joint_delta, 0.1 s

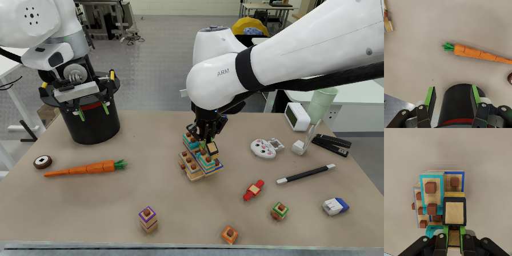R joints 42 7 -2 -118 0 125 14, 441 -48 101, 0 -1 -100, 47 -88 1, 13. L joints -16 -24 -1 -133 -1 114 140, 425 271 222, 7 -4 -100, -46 89 -7, 54. Camera -64 7 562, 78 -1 -62, -1 -100 1

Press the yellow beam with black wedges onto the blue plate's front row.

R498504500492504506496487 L500500500500500500500501
